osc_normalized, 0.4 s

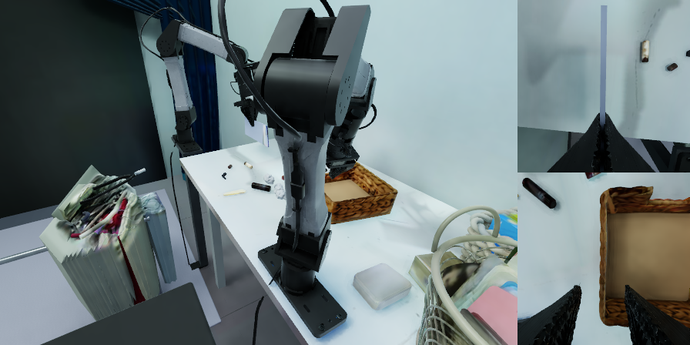R 196 -234 113, 5 33 -94, 98 -22 -2, 48. L 220 196 122, 3 -33 -94, -100 -10 0, 4. Camera -223 -653 437, 42 77 -48, 88 -48 0

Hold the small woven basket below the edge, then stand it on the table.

[0.014, 0.056, -0.186, 0.005, -0.008, -0.018, -0.03, 0.000, 0.000, 0.000, 0.000, 0.000, 0.000, 0.99]
